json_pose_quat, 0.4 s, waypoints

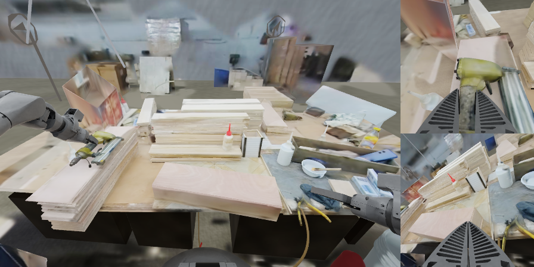R 263 -372 204, 78 41 -47, 14 -85 -51, 0. L 575 586 198, 64 10 -76, 1 -99 -12, 35. Base. Camera -118 24 659, 86 0 -51, 0 -100 0
{"right": {"position": [0.263, -0.372, 0.204], "rotation": [0.270, -0.857, 0.059, -0.436], "gripper": 0.000}, "left": {"position": [0.575, 0.586, 0.198], "rotation": [0.058, -0.938, 0.014, -0.341], "gripper": 0.035}, "base": [0.000, 0.000, 0.000]}

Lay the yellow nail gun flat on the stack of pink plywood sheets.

{"right": {"rotation": [0.271, -0.857, 0.058, -0.435]}, "left": {"position": [0.577, 0.587, 0.195], "rotation": [0.059, -0.938, 0.013, -0.341], "gripper": 0.000}}
